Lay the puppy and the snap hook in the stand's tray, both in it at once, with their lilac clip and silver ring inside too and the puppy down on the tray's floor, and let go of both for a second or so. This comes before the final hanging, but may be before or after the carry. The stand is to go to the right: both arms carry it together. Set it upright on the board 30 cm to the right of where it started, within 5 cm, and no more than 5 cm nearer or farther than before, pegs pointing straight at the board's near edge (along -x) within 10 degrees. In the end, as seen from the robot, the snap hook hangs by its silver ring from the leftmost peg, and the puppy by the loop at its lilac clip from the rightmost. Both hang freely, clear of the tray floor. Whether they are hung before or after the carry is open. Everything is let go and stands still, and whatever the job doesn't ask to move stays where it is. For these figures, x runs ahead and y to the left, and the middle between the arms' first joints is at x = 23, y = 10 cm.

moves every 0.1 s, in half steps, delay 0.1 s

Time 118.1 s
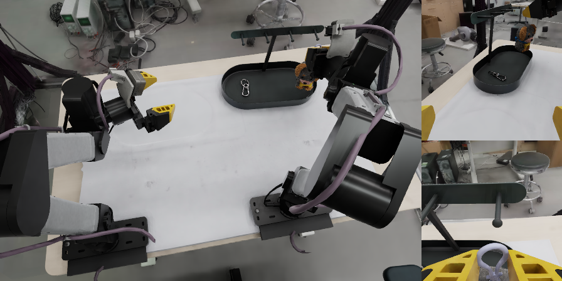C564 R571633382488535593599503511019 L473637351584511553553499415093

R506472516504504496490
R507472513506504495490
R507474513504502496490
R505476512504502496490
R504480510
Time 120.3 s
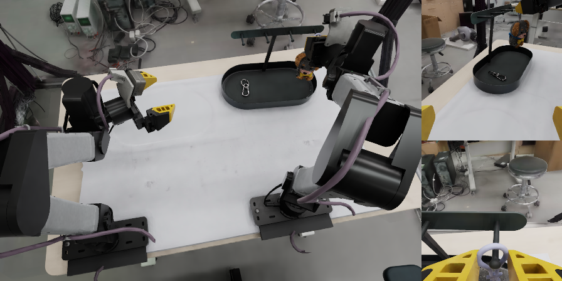C564 R571631389490535593599501511019 L473637351584511553553499415093

R501500516
R499502514
R500500508
R501498504
R501496504
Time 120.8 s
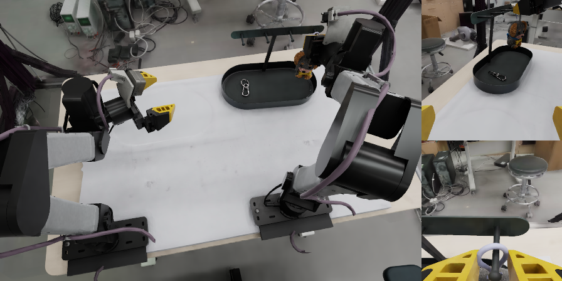C564 R570631391490535593599501511019 L473637351584511553553499415093

R503496503
hold
hold
hold
hold
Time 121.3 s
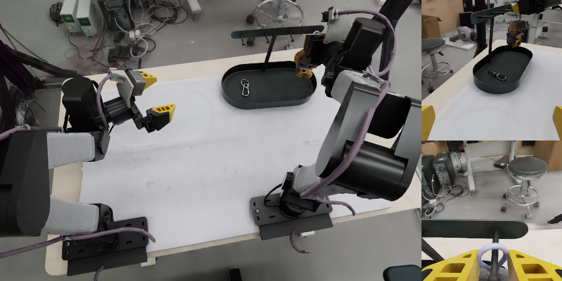C564 R571631391490534594599501510019 L473637351584511553553499415093

hold
R500500500501500501517
R500500500501500501517
R499504499500500500512
R499506499
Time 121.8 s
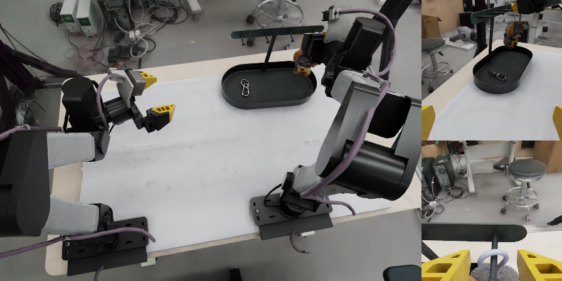C564 R571630392490533594599501510035 L473637351584511553553499415093

R499506499
R500506497
R503506470
R505506444
R500506415
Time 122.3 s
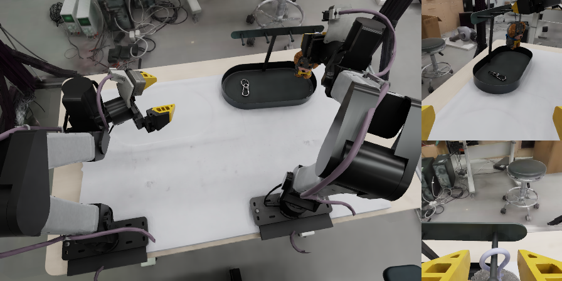C564 R571631390490533594600501510035 L473637351584511553553499415093

R499504405
R494504432
R470520444494492497500
R447538448486488497500
R445538450486490497500
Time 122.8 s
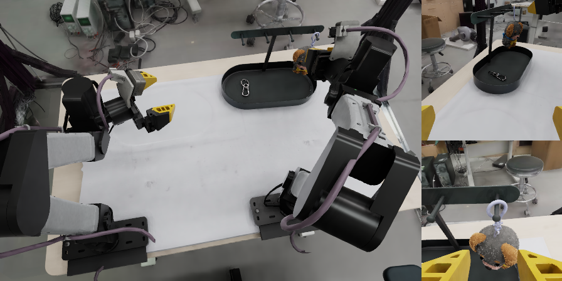C564 R570631376491535593600503509035 L473637351584511553553499415093

R439536467488490492506
R434544476485492492506
R426556479479494492500
R453546481483498494500
R455544481483502494500
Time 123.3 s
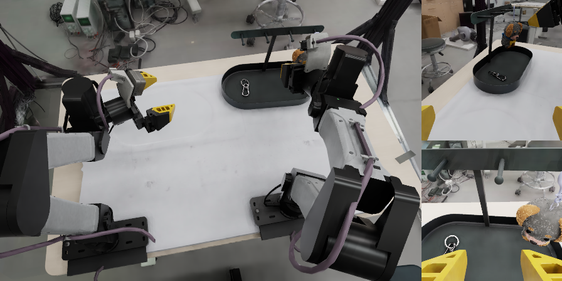C564 R555637371482544588598502519040 L473637351584511553553499415093

R450548481482502495500
R434556476479500495500
R460546480483504497500
R466554490486506497506
R465566500487506498506
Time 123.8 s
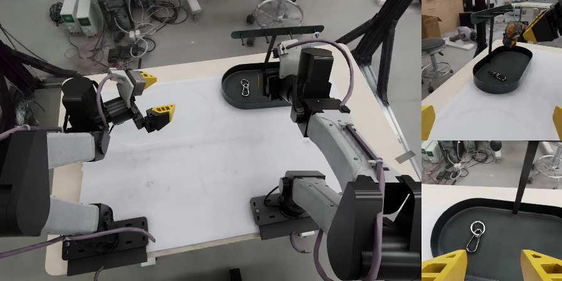C564 R542642369479552583597500525042 L473637351584511553553499415093

R462572500486504497500
R473582509487508498500
R482578519494508497500
R489574518493508498500
R495574510489506497500
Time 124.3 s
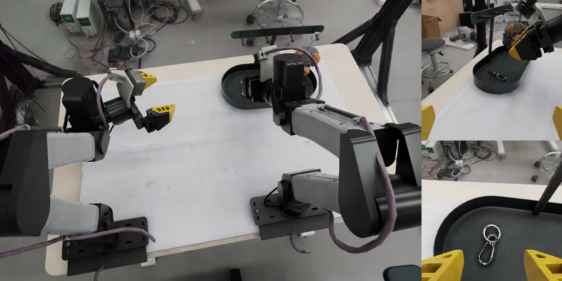C564 R533653374478553582597500525046 L473637351584511553553499415093

R497558508490506498500
R498550507490504498500
R498538504492504497500
R500526506494502497500
R498518510496502498500
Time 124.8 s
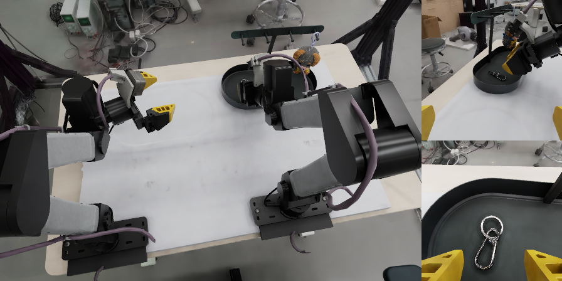C564 R532663377480558579597501523046 L473637351584511553553499415093

R498512513
R498508515499502499500
R498506515499502499500
R498506515497502497500
R498504513
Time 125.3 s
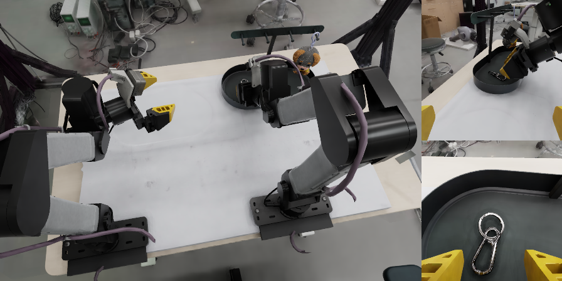C564 R531667379481561577597501523046 L473637351584511553553499415093

R500500508
hold
hold
hold
R500496503
hold
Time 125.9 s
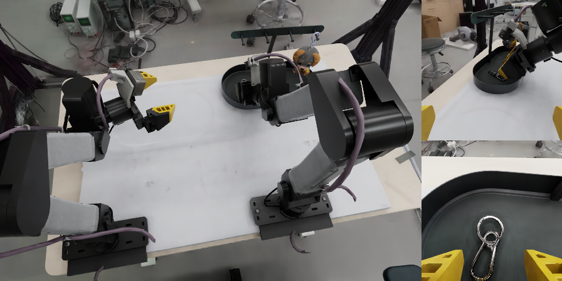C564 R531667380482561577597500523046 L473637351584511553553499415093

hold
hold
hold
hold
hold
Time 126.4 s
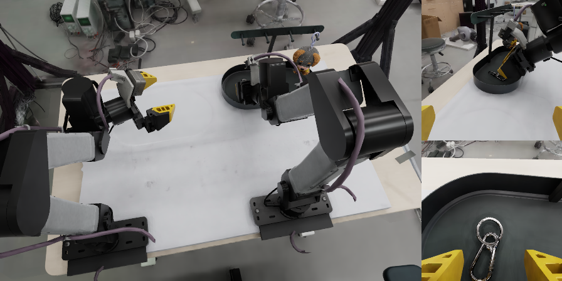C564 R531667380482561577597500522046 L473637351584511553553499415093

R494508514492500500500
R489514526485500498500
R489510526487500498500
R489510524490500498500
R491514519490500498500
R492516518489500497500
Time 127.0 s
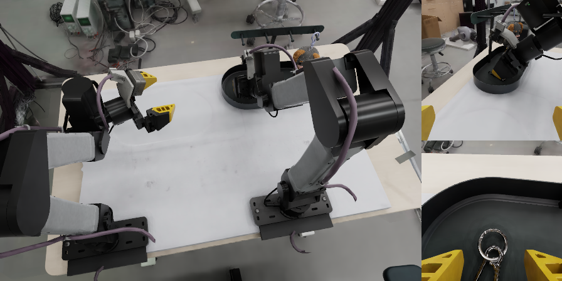C564 R529669385483568571597500523046 L473637351584511553553499415093

R495514513490502498500
R497512511
R498516510
R500520508
R498518510
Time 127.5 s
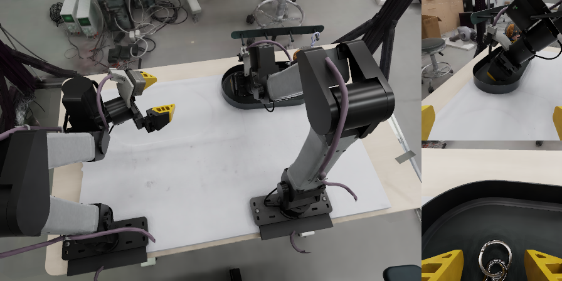C564 R528672387484572568597500522046 L473637351584511553553499415093

R498512510
R500506506
R500502503
hold
hold
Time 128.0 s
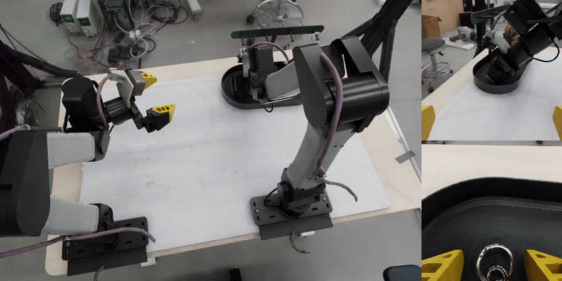C564 R528674388485572568598500522046 L473637351584511553553499415093

hold
hold
hold
hold
R501508501
R501514501
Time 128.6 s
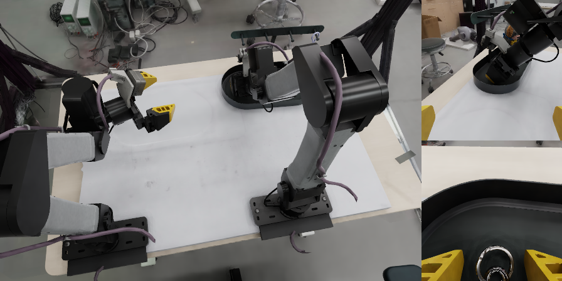C564 R528674388484572568598500522046 L473637351584511553553499415093

R503518500
R503514497
R505512493
R503512492496498498468
R503512492496498498468
